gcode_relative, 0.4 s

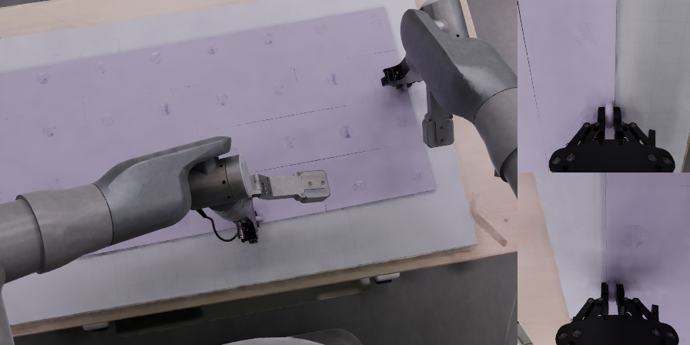R 574 -333 13, 15 0 -99, -2 100 -1, 9. L 374 -34 12, 1 -18 -98, -100 -2 0, 9. Camera 119 -4 1126, 29 -5 -96, -16 -99 0

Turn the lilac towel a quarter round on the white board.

T1 G91 G1 X-49.9 Y-6.4 Z9.5 A-2.1 B0.1 C-7.4 S0.0
T2 G91 G1 X-6.9 Y15.1 Z9.1 A0.0 B0.0 C-7.5 S0.0
